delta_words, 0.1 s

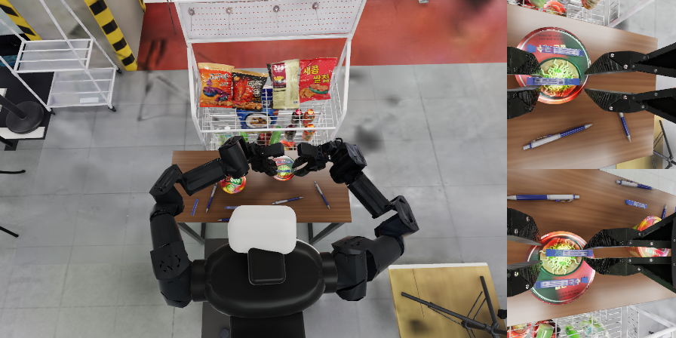R 174 1239 459, -52 85 -1, -2 0 100, 21. L 88 1242 458, 50 87 1, 2 0 -100, 10. Camera 1354, -1 94 35, 100 1 0

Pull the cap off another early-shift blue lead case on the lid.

R left 9 down 4 near 1 tipaway 0 close 2 L right 0 close 10
